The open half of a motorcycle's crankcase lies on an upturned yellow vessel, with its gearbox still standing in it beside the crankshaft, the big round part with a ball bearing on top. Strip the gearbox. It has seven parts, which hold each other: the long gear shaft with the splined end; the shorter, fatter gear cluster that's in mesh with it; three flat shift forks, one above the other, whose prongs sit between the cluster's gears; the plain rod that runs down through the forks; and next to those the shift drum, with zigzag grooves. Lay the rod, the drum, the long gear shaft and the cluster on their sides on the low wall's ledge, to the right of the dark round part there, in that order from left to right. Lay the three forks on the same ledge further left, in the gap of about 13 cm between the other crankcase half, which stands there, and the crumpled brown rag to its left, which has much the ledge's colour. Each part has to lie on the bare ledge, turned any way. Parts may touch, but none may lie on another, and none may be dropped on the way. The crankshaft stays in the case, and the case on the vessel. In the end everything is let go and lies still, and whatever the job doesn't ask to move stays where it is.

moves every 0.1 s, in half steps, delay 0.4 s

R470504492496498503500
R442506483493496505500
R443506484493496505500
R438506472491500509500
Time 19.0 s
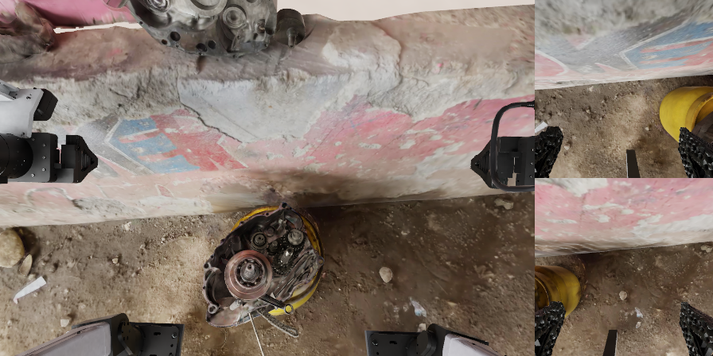C564 R591599303502588548600500496094 L418601307502590544600499498094

R433508464489502510500
R419508457488500512500
R416508453488502512500
R420506450488504512500
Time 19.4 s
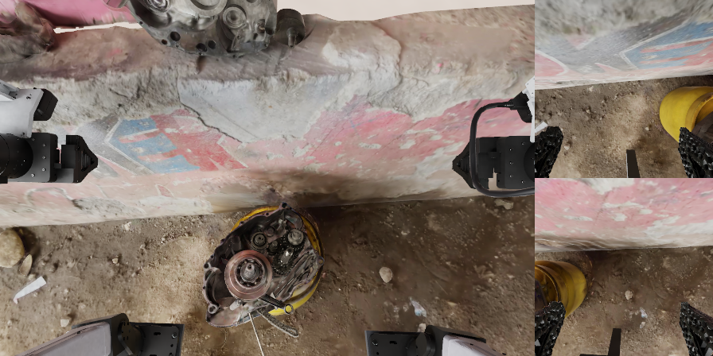C564 R584600304498589546600501501094 L418601307502590544600499498094

R421506451487506509500
R423506452486506511500
R425508453484506510500
R428508457485506508500
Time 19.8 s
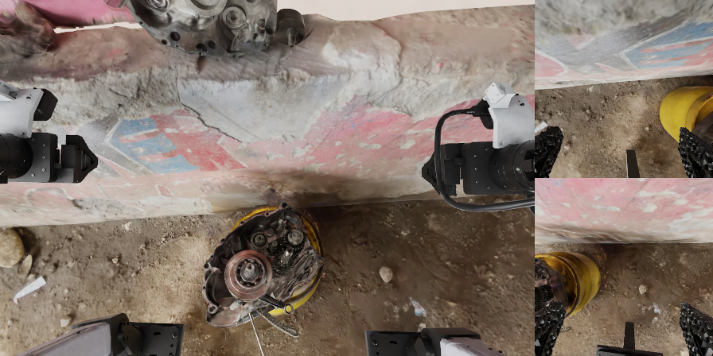C564 R570601301492590542600507506094 L418601307502590544600499498094

R426510460485506508460
R424512464483506507460
R426512469483506507461
R426510469483506507481
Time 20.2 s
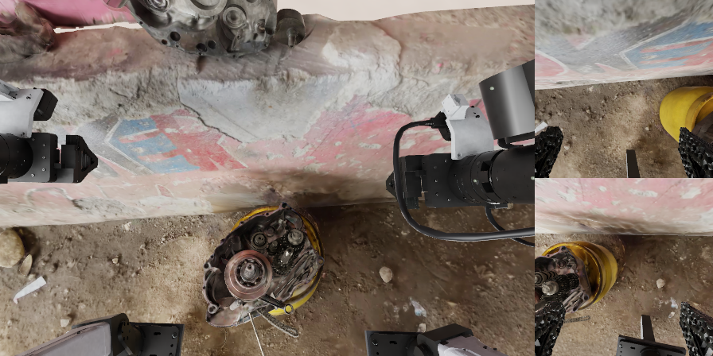C564 R556602296485592537599512509094 L418601307502590544600499498094

R424504468483506507490
R424496468485506508500
R423494466485504508500
R424496459482502509500
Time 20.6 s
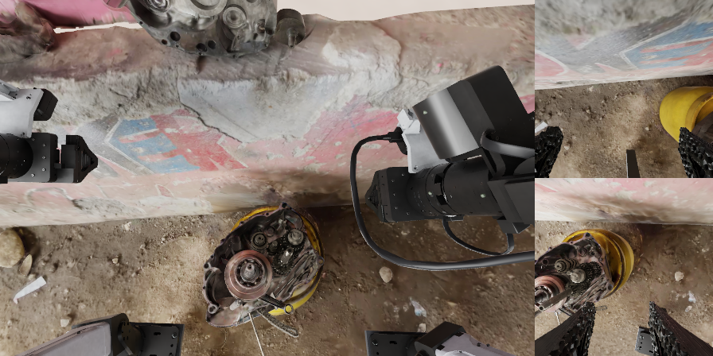C564 R542605291480594529598517512041 L418601307502590544600499498094

R425498457480502508500
R429504455477500507500
R436508454475500506500
R446510454473500505500
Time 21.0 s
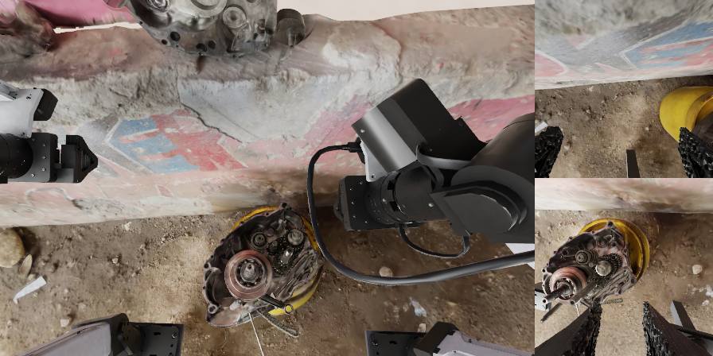C564 R529606287477595523597521512036 L418601307502590544600499498094

R456506457476500504500
R470498466482500505500
R478502467483498503500
R483504472485498504500
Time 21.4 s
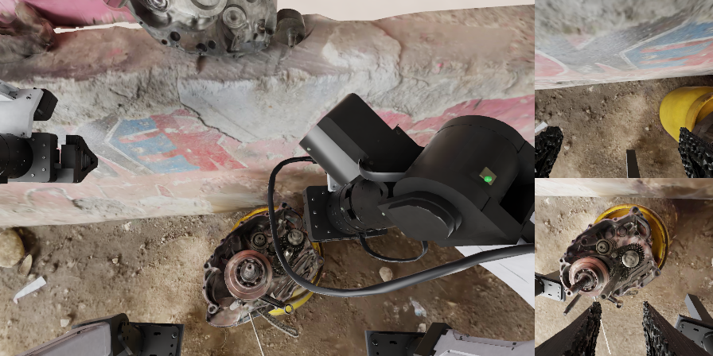C564 R517608282474596515596524513036 L418601307502590544600499498094

R484508473483498503500
R484512473484498501500
R484514473485498499500
R484518473485496499500
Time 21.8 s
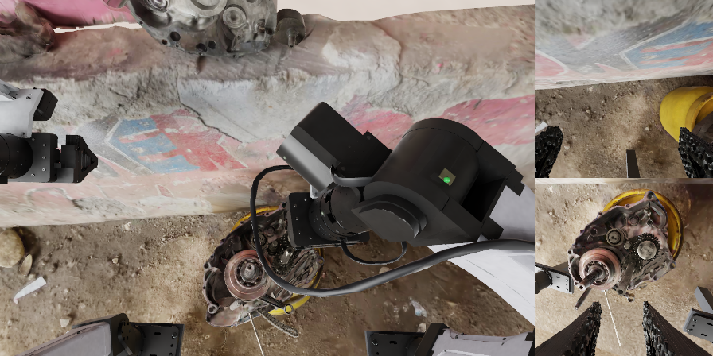C564 R512610279472596508596527512036 L418601307502590544600499498094

R486520473483496499500
R489520477485498499500
R489514481487498498500
R493510483489500499500
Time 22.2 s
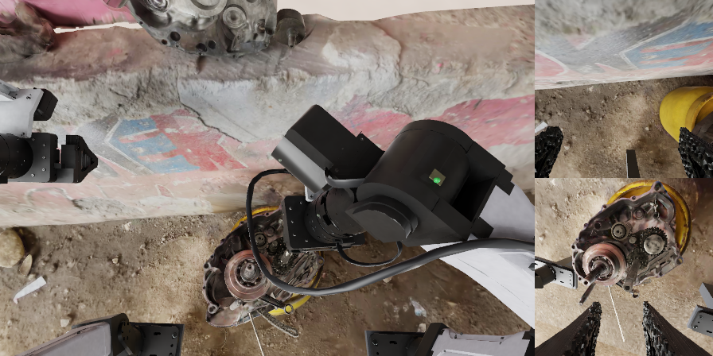C564 R510610278471596505595528512036 L418601307502590544600499498094

R492508485491500500500
R494506484491500500500
R493506486492500498500
R494506484492500498500
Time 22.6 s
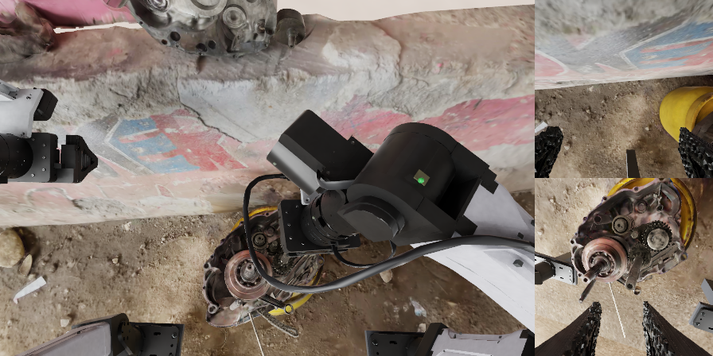C564 R510612276471596501595528512036 L418601307502590544600499498094

R496506485492500498500
R495506487494500499500
R495506487494500499500
R495506487494500499500
R496506485492500498500
R496506485492498498500
R497506488494498499500
R499506488494500499500
R499506488494500499500
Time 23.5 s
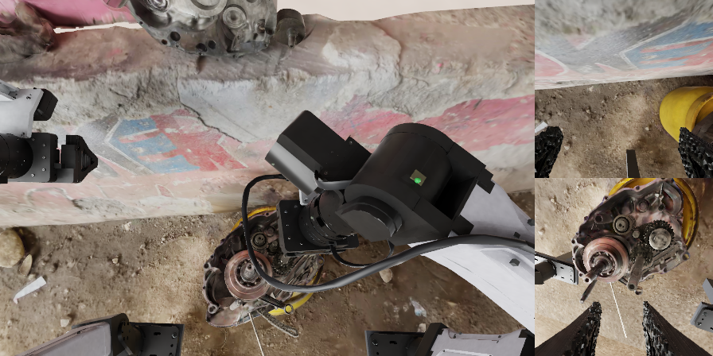C564 R509612276471596501595529512036 L418601307502590544600499498094

R498504490494500499500
R498502490
R498502490
R498502490
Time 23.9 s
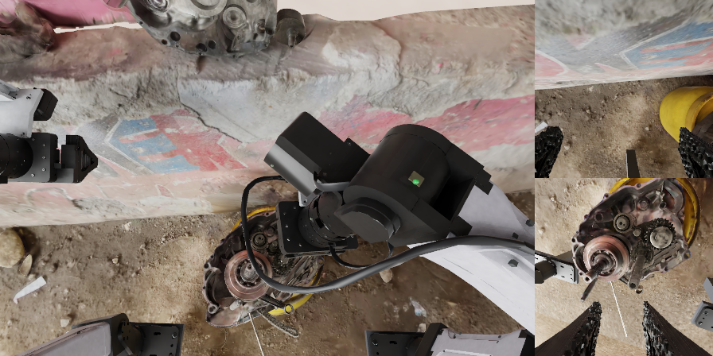C564 R509613276471596500595529511036 L418601307502590544600499498094

R498502490
R498502490
R498502490
R500502491
R501502494
R502502496
R502502496
R502502496
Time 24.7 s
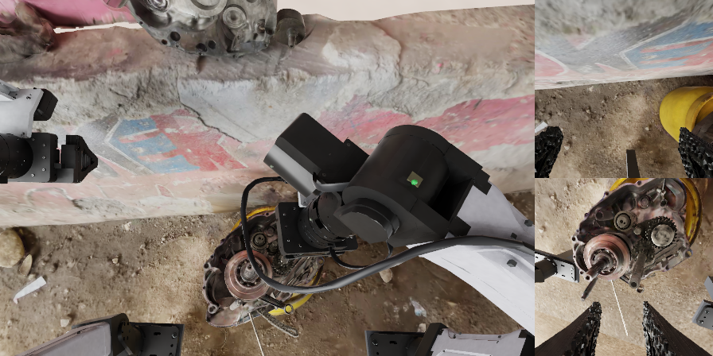C564 R509613275470596499595529511036 L418601307502590544600499498094

R504502497
R504502497
R503528499494500490500
R499554502488498483500
R498580504483498476500
R496588503483498476500
R499562502488498483500
R497546501492498489500
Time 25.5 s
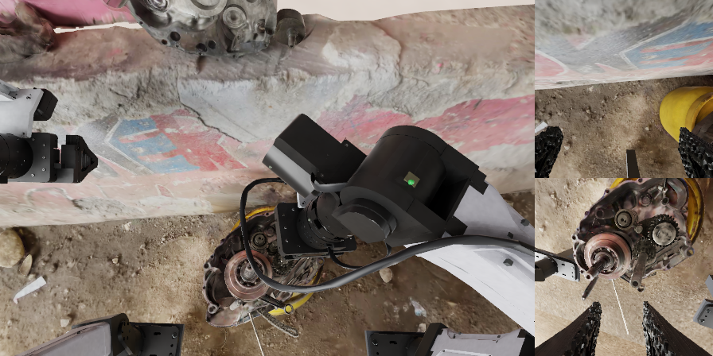C564 R508614275472596497595529511036 L418601307502590544600499498094

R496538500494498490500
R498544499492498489500
R498544499491498487500
R501530498494500490500
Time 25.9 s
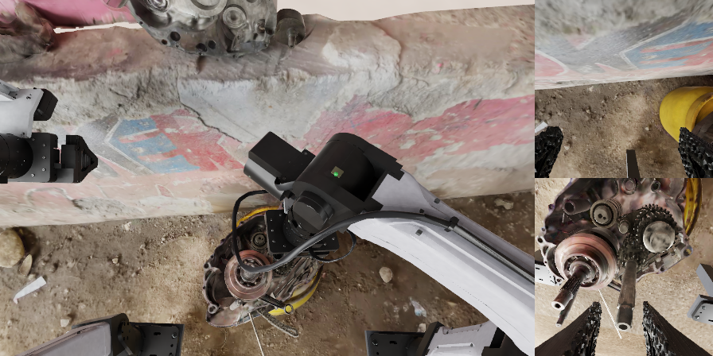C564 R508626275483598488598518508036 L418601307502590544600499498094

R501522498495500493500
R504518497496500494500
R504522495495500493500
R504526495494500490500
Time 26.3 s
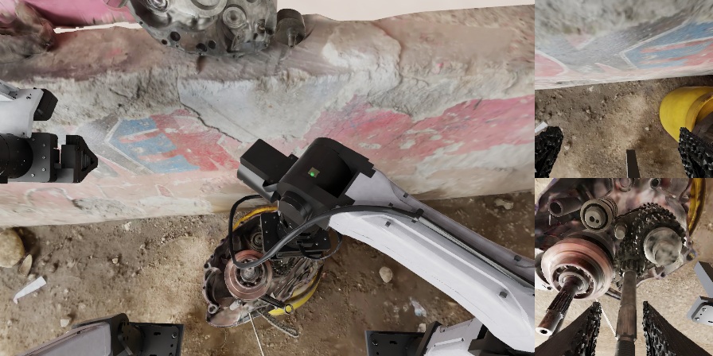C564 R507632276488598485599514508036 L418601307502590544600499498094

R503528495494500490500
R503526495494500490500
R504518495495500493500
R506512496496500494500
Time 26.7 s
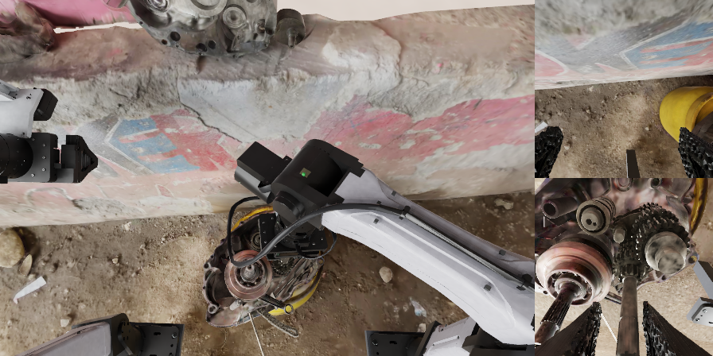C564 R507635276489598483599512508036 L418601307502590544600499498094

R506508496
R506508496
R508506497
R508506497
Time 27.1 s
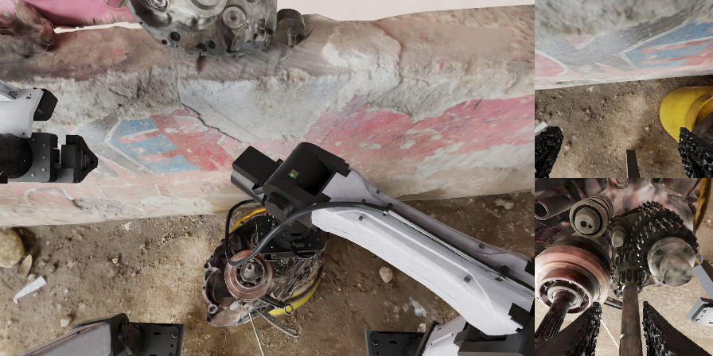C564 R506637276491598482599510508036 L418601307502590544600499498094

R508506497
R506506496
R508506497
R506506496
R507504495
R508504497
R508504497
R507504495
R506504496
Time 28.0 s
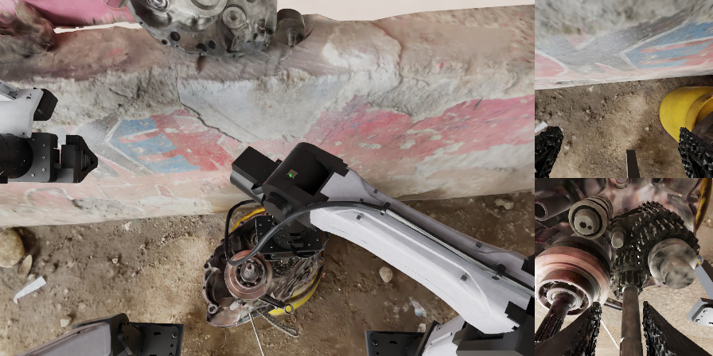C564 R506638276492598481599510508036 L418601307502590544600499498094

R508504497
R509504495
R507504495
R506504496
R506504496
R506504496
R508504497
R506504496
R506504496
R506504496
R506504496497500496464
R508504497497500496464
R505504498499500497486
R495502497498500504487
R495502497498500504487
R495502497498500504487
R493490492499500506490
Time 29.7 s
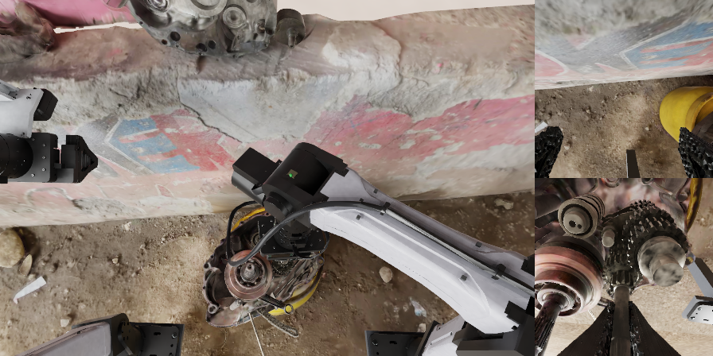C564 R508638275495598481599507508013 L418601307502590544600499498094

R493478488501500507490
R492466485502500510490
R492454480502500510490
R493436477505498513490
R495418473505498518490
R506388469511498528490
R515358463517498539490
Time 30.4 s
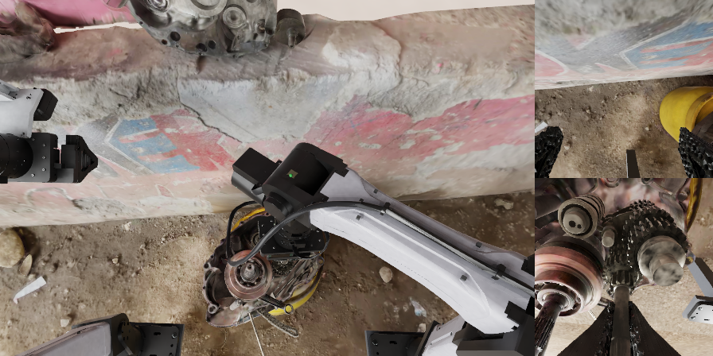C564 R508638275495598482600506508013 L418601307502590544600499498094

R535334450525494550490
R531356455521494543490
R546364451522492542490
R546382460524488543490
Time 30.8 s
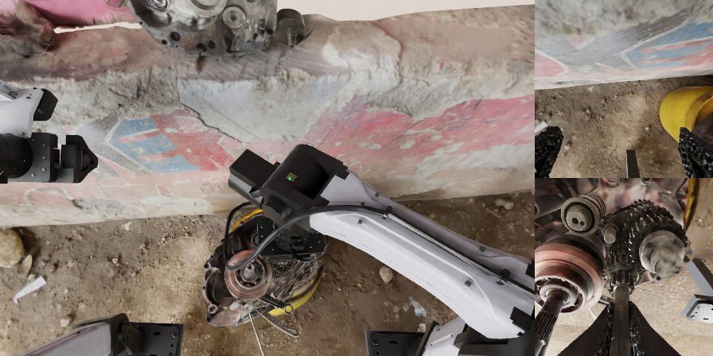C564 R508635275494599484599507508013 L418601307502590544600499498094

R551382467529486545490
R552376483537482549490
R547374498542482551490
R541378517547482549490
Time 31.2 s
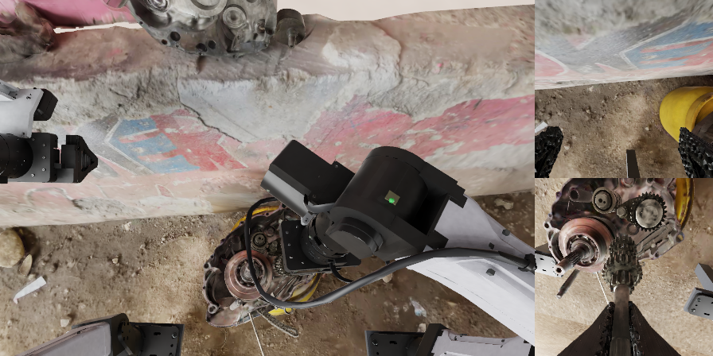C564 R513618269478597494597523510013 L418601307502590544600499498094

R531376528552482549490
R526366539558480550490
R523354544566478552490
R526344552574478549490
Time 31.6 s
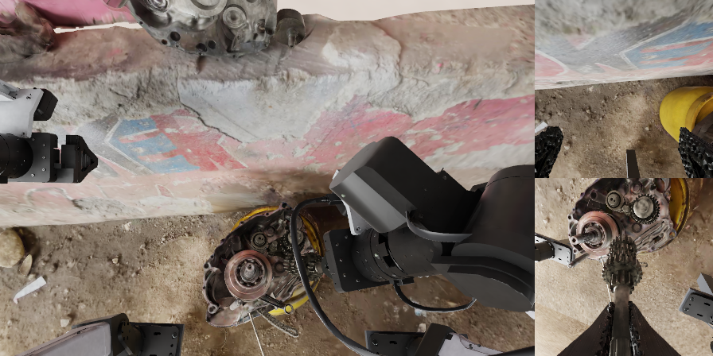C564 R522605266464593504592535518013 L418601307502590544600499498094

R530340554580476545490
R535340561586476539490
R541342566590474534490
R539350563589474527490
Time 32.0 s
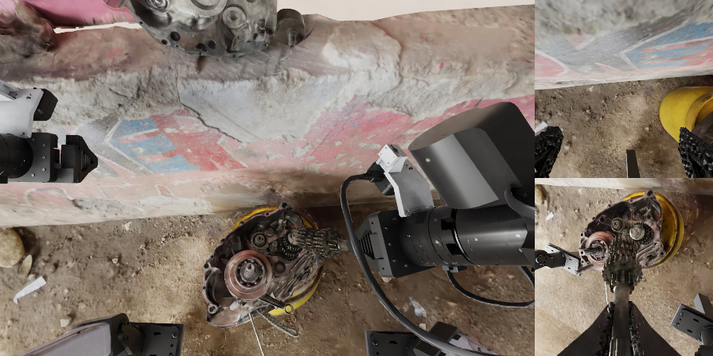C564 R530597273454587515588542524013 L418601307502590544600499498094

R531358559587472522490
R521370554583472517490
R521378559579472516490
R524378565581476512490
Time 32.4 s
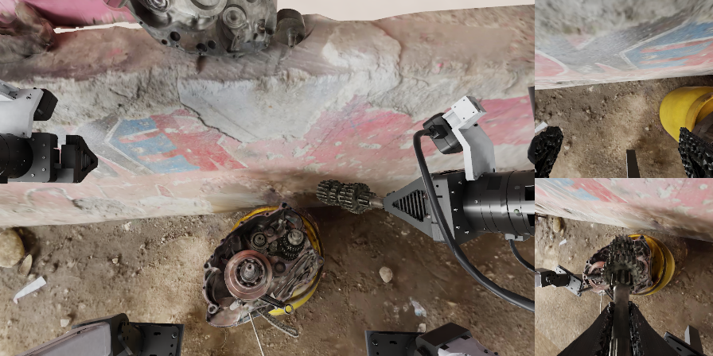C564 R540585284446577534584544533013 L418601307502590544600499498094

R529372569586476510490
R509378551580476509490
R511376552582476506490
R516376554584476505490
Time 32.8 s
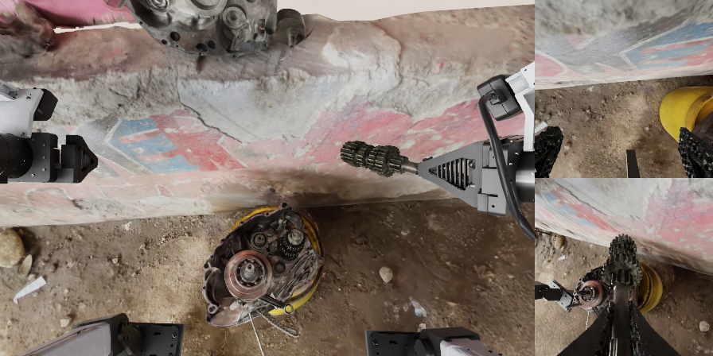C564 R549580293443569545582541540013 L418601307502590544600499498094

R525372563587476504490
R519378553581480501490
R517382557580478499490
R517382557583476498490
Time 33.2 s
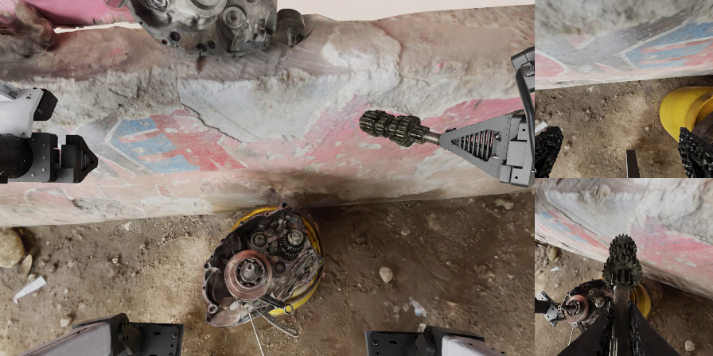C564 R556577302442562553581537545013 L418601307502590544600499498094

R525382563585476499490
R519388549580480496490
R517398552576478494490
R517404557575478492490
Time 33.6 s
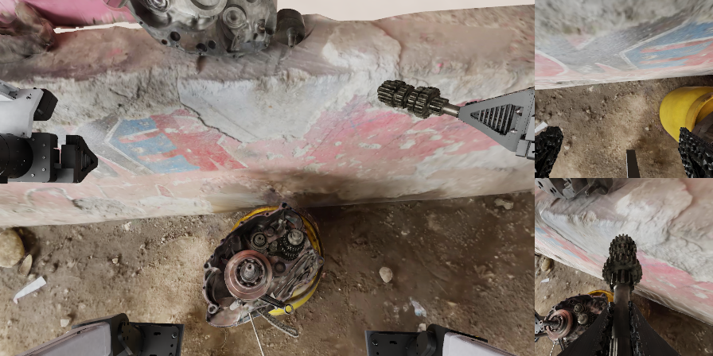C564 R564575311442555560581532549013 L418601307502590544600499498094

R524406567577476492490
R520406552571480490490
R520406552572482488490
R517404552575480487490
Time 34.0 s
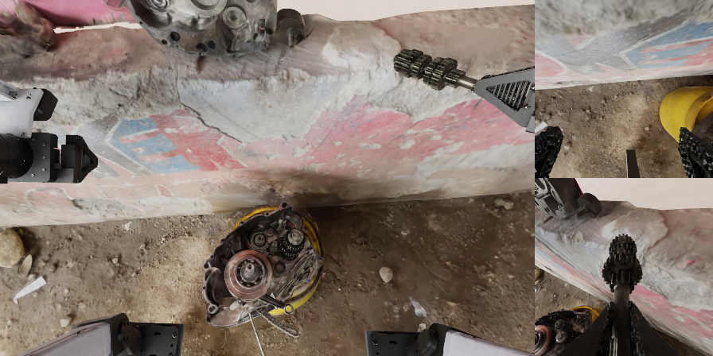C564 R570572321442545567581525553013 L418601307502590544600499498094

R522402561578480486490
R516402545570482487490
R516412545566484487490
R512420544564486486490
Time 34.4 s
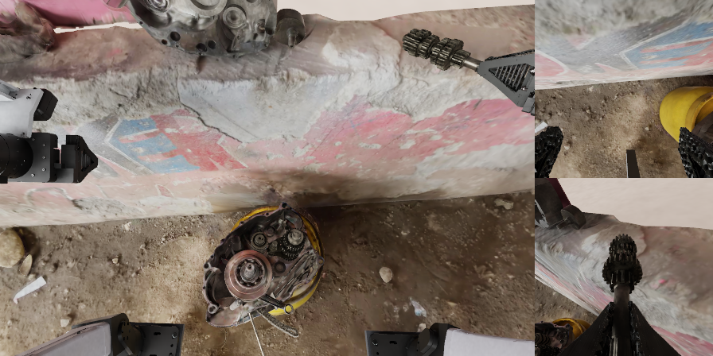C564 R576575331442539571581520555013 L418601307502590544600499498094

R514426549566486487490
R511448541556488489490
R504462529549488490490
R498456514545488488490
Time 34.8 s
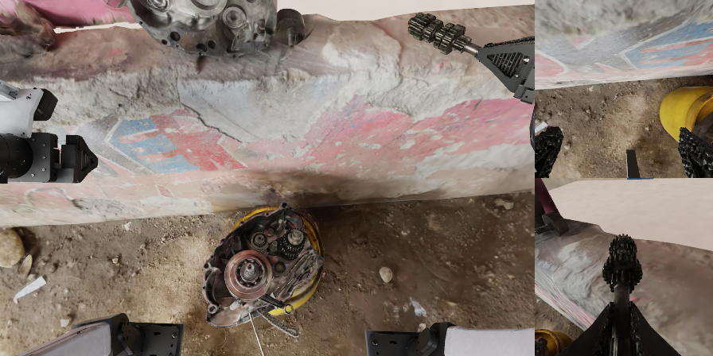C564 R581577342442532575581513558013 L418601307502590544600499498094

R497456510541490489490
R499468506531494491490
R500476504526496492490
R501478503521498492490
